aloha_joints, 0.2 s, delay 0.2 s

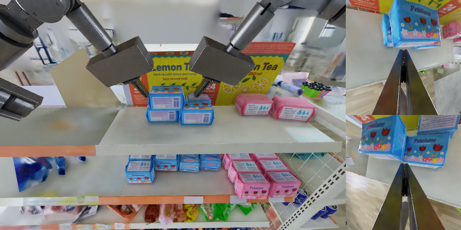R joints 36 77 -3 -72 115 74 56, 520 -89 522, 35 39 -85, 17 -92 -35, 0. L joints -24 82 -25 -83 -93 94 -78, 520 98 522, 37 -38 -85, -12 -93 36, 0. Torso joints 397. Base. Head 0 33. Camera 55 0 733, 84 0 -55, 0 -100 0
[-0.425, 1.433, -0.443, -1.453, -1.628, 1.641, -1.366, 0.00, 0.623, 1.337, -0.056, -1.258, 2.002, 1.299, 0.975, 0.00, 0.397, 0.000, 0.000, 0.000, 0.000, 0.576]

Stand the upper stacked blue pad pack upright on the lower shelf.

[-0.425, 1.433, -0.443, -1.453, -1.628, 1.641, -1.366, 0.00, 0.623, 1.337, -0.056, -1.258, 2.002, 1.299, 0.975, 0.00, 0.397, 0.005, 0.016, 0.000, 0.000, 0.576]
